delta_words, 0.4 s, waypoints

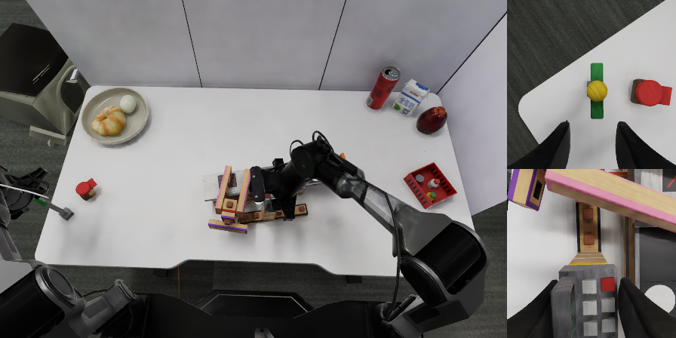R 37 722 249, -30 95 -4, -14 0 99, 37. L -511 667 232, -28 94 20, 59 0 80, 30. Camera 859, -1 91 42, 100 1 0

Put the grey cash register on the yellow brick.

R right 1 down 6 near 2 tipaway 0 close 37 L right 0 tipaway 0 close 1
